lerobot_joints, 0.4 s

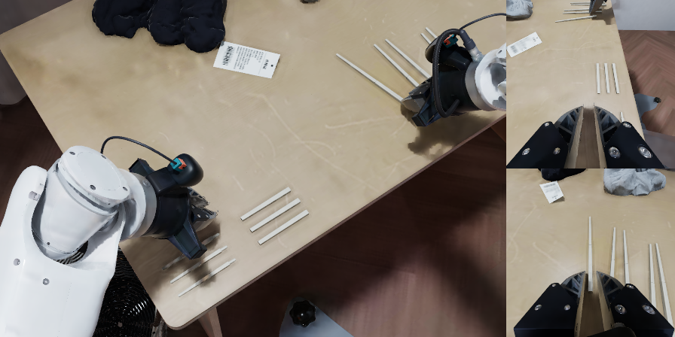R joints -82 -6 46 -76 71 15 21, 398 -526 25, 56 14 -82, 24 -97 0, 17. L joints 56 -87 -44 -78 25 41 -69, 402 -150 55, 1 -57 -82, -100 -2 0, 18. Camera 91 -28 820, 38 -25 -89, -54 -84 0
{"right_j1.pos": -81.8, "right_j2.pos": -5.8, "right_j3.pos": 46.4, "right_j4.pos": -75.9, "right_j5.pos": 71.0, "right_j6.pos": 14.8, "right_j7.pos": 21.3, "right_grip.pos": 19, "left_j1.pos": 56.4, "left_j2.pos": -87.1, "left_j3.pos": -44.3, "left_j4.pos": -77.7, "left_j5.pos": 24.9, "left_j6.pos": 41.5, "left_j7.pos": -68.6, "left_grip.pos": 20}

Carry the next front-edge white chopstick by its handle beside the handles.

{"right_j1.pos": -81.3, "right_j2.pos": -8.6, "right_j3.pos": 46.1, "right_j4.pos": -73.5, "right_j5.pos": 69.1, "right_j6.pos": 14.2, "right_j7.pos": 21.6, "right_grip.pos": 16, "left_j1.pos": 56.4, "left_j2.pos": -87.1, "left_j3.pos": -44.3, "left_j4.pos": -77.7, "left_j5.pos": 24.9, "left_j6.pos": 41.5, "left_j7.pos": -68.6, "left_grip.pos": 20}
